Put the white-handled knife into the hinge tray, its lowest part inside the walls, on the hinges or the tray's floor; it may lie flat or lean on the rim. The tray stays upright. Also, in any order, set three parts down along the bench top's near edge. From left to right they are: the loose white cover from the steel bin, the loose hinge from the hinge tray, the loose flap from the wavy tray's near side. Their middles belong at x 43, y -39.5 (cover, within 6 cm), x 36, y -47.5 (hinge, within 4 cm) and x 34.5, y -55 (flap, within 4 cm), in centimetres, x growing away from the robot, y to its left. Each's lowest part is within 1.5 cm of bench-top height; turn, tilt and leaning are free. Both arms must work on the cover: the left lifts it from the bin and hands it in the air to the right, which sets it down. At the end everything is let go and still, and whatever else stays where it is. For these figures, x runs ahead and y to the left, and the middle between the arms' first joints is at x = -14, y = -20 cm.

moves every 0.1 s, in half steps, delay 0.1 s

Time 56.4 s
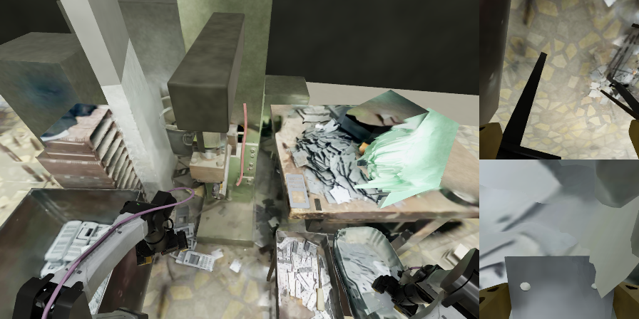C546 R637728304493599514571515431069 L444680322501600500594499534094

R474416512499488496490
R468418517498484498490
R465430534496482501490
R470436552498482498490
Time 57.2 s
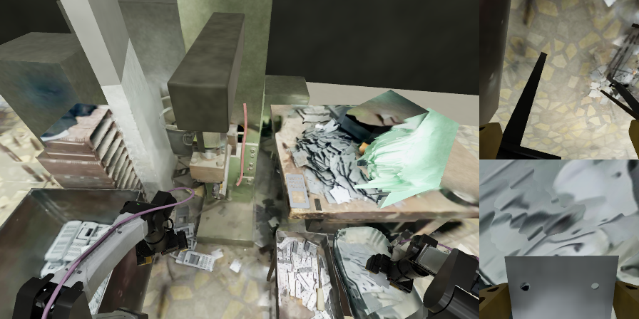C546 R628709318495599515584512447069 L444680322501600500594499534094

R483460580501488494490
R482468578499488494490
R479474572497488496490
R477474573497488496490
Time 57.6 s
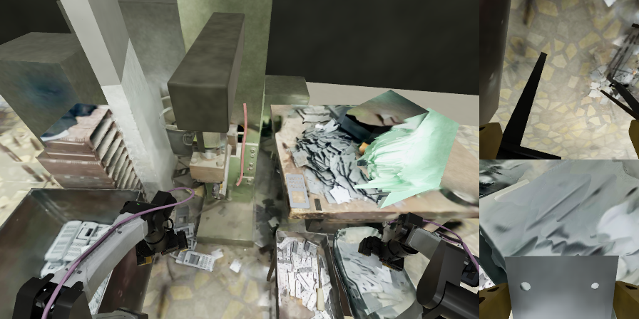C546 R624703331497599517589510456069 L444680322501600500594499534094

R480472574497488494490
R478472577499486494490
R478472577499486494490
R480472574497486494490
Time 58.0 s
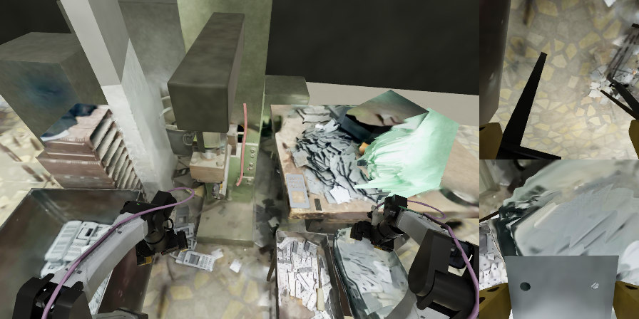C546 R620699345497598517593509465069 L444680322501600500594499534094

R480472574497486494490
R480472574497486494490
R477476573497484494490
R475480573497484494490
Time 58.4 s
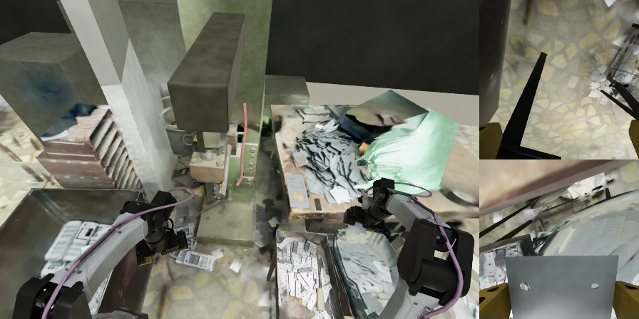C546 R616694358498598518596507473069 L444680322501600500594499534094

R473490573497482494490
R473496573497482492490
R481502548497486494490
R484510541497488494490
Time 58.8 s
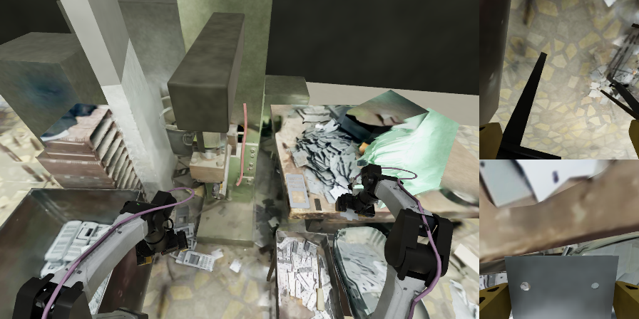C546 R612692372498598519598505482069 L444680322501600500594499534094

R487514534497488494490
R489516544499488494490
R488514536501490496490
R492516526499492496490
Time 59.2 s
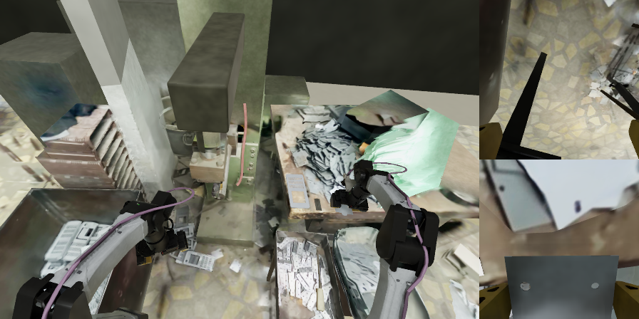C546 R609695377499598518599504487069 L444680322501600500594499534094

R497516519499494496490
R499516520501494496490
R497518519501494496490
R495516521503494495490
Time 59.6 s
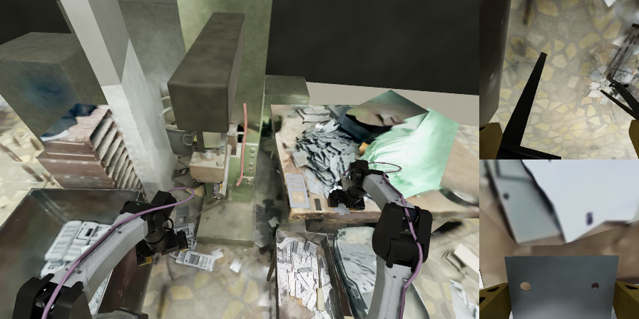C546 R608697379499599516599503489069 L444680322501600500594499534094

R496516523503496495490
R498514525505496495490
R500512526505496495490
R502506524506496497490
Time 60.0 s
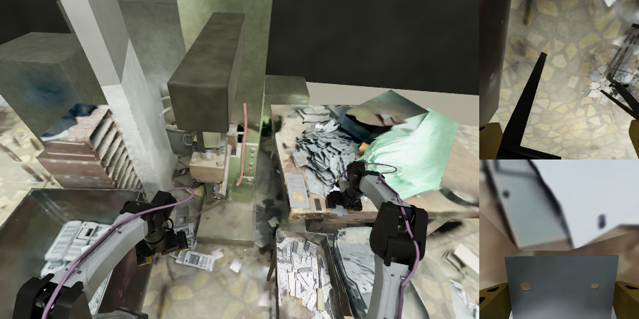C546 R607700379499599515600503491069 L444680322501600500594499534094

R503502520506498497490
R503498518506498497490
R503498516506498497490
R503498516506498497490
R503498516506498497490
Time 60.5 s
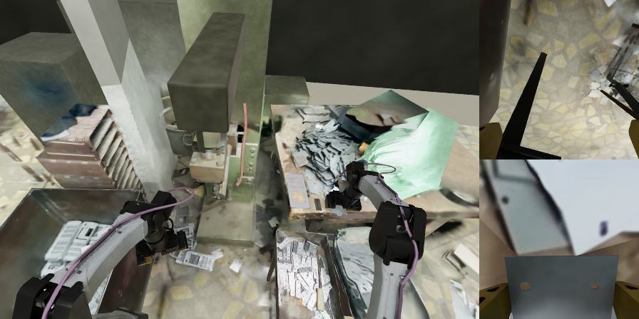C546 R607701380499599515600503491069 L444680322501600500594499534094

R502498514
R502500510
R499502506
hold
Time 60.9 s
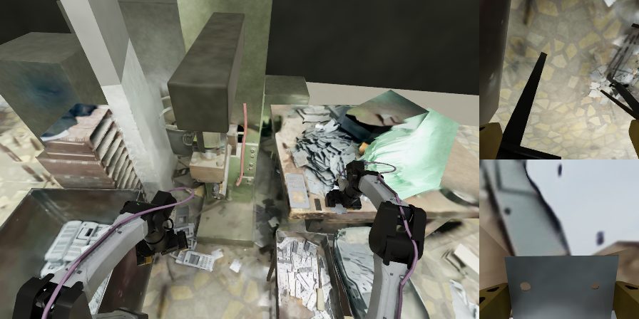C546 R608700382500598518600502492069 L444680322501600500594499534094

hold
hold
hold
hold
R500498500500500500514
